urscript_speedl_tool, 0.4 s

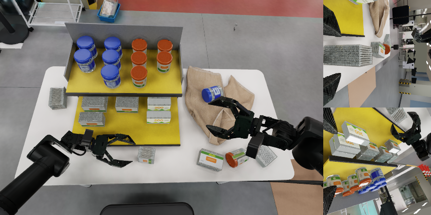R 190 629 292, -83 36 42, -9 -84 54, 93. L -63 806 185, 96 26 -11, -11 0 -99, 70. Camera 866, 5 89 44, 100 -6 0

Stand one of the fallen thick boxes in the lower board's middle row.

speedl(in_tool([0.000, 0.000, 0.000, 0.00, 0.00, 0.00]), a=5) # right
rq_move(3) # right
speedl(in_tool([-0.001, 0.000, 0.042, 0.00, 0.00, 0.00]), a=5) # left
rq_move(66) # left
